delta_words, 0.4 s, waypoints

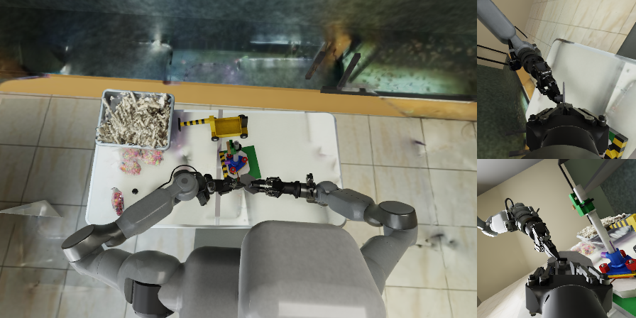R 80 1205 285, -100 2 9, 9 50 86, 32. L 41 1196 280, 77 62 15, -52 75 -40, 4. Camera 1388, 1 95 31, 100 -1 0

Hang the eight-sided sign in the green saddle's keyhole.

R right 35 up 1 near 3 tipaway 0 open 2 L right 1 up 4 near 1 tipaway 0 close 4
